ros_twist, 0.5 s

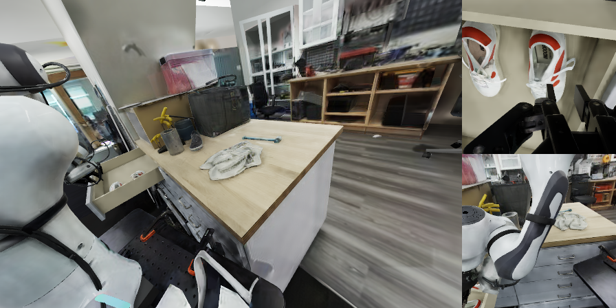R 730 -230 16, 34 -25 -91, 30 94 -15, 27. Camera -361 -53 379, 52 -72 -47, -85 -47 -22

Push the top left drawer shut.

twist: {linear: {x: 0.030, y: 0.113, z: -0.007}, angular: {x: -0.29, y: 0.14, z: -0.03}}
gripper: {position: 0.000}
